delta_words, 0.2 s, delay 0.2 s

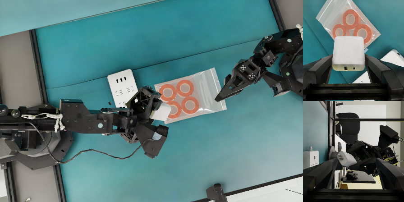R 184 782 169, -70 1 -71, 0 -100 -1, 60. L 7 807 133, 56 79 24, -41 51 -76, 47. Camera 980, -1 98 20, 100 1 0

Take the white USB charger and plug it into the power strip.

R open 1 L left 20 down 14 away 6 tipnear 9 ccw 19 tipleft 19 close 45
